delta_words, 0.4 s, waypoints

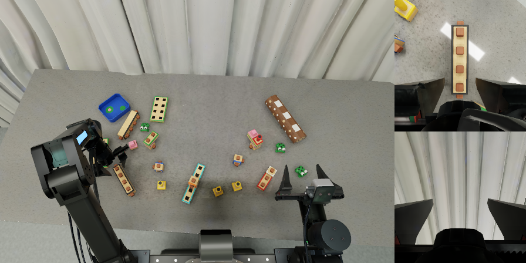R 279 651 193, -2 3 100, -100 -1 -2, 84. L -329 883 262, 16 96 -22, -82 0 -58, 53. Camera 936, -2 90 43, 100 2 0

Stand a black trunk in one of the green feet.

L right 2 down 23 near 4 tipaway 0 close 1
